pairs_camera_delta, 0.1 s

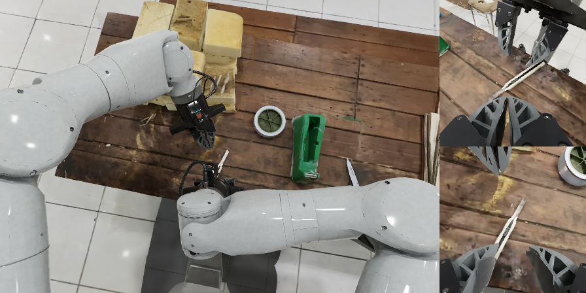R -5 100 689, 12 -17 98, 99 -2 -12, 42. L -30 -4 680, 28 73 62, -90 43 -10, 0. Camera 763, 0 -22 -98

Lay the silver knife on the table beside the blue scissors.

R: position x=-30 y=+31 z=+4 rotation rx=+4.0 ry=-0.3 rz=+16.1 grip=-1 | L: position x=+0 y=+0 z=+0 rotation rx=+0.1 ry=+0.0 rz=+0.0
